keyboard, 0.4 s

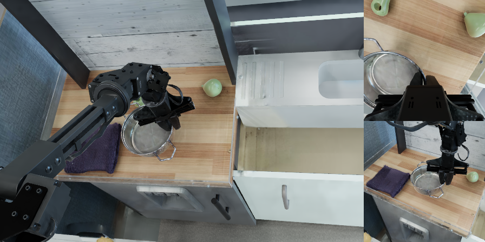R -192 618 305, 0 100 -1, 98 0 21, 6. Camera 686, -24 87 43, 96 27 0

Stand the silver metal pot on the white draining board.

> d55 r3 s1 x6
